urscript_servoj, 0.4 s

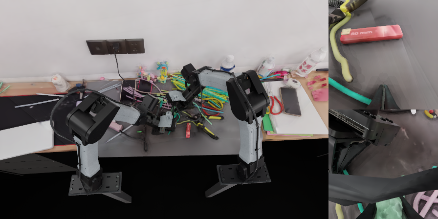R joints 26 120 81 -49 -40 -83, 305 -43 56, -24 60 -76, 94 35 -2, 19. L joints -40 113 50 4 42 55, 222 -26 14, -15 -76 -64, -96 25 -8, 0. Camera -146 24 861, 49 -2 -87, -6 -100 -1
servoj([0.4517, 2.0866, 1.4195, -0.8476, -0.7040, -1.4543]) # right
rq_move(205) # right
servoj([-0.6994, 1.9657, 0.8640, 0.0646, 0.7349, 0.9543]) # left
rq_move(255) # left

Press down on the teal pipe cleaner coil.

servoj([0.4515, 2.0861, 1.4147, -0.8473, -0.7033, -1.4556]) # right
rq_move(220) # right
servoj([-0.6999, 1.9731, 0.8699, 0.0629, 0.7148, 0.9557]) # left
